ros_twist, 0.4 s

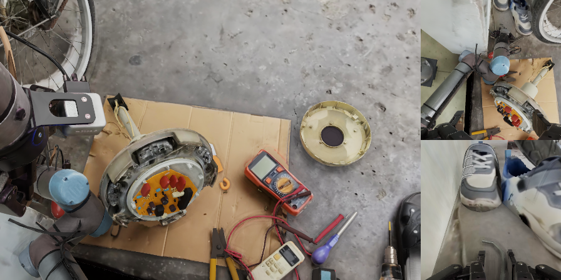R 426 631 14, -3 80 -60, 100 3 0, 31. L 410 281 533, 2 9 -100, 98 18 4, 88. Camera 338 9 1035, 36 16 -92, 40 -92 0

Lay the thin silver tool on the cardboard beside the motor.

right_twist: {linear: {x: -0.001, y: 0.001, z: 0.003}, angular: {x: 0.00, y: 0.00, z: 0.00}}
right_gripper: {position: 0.031}
left_twist: {linear: {x: 0.000, y: 0.000, z: 0.000}, angular: {x: 0.00, y: 0.00, z: 0.00}}
left_gripper: {position: 0.087}
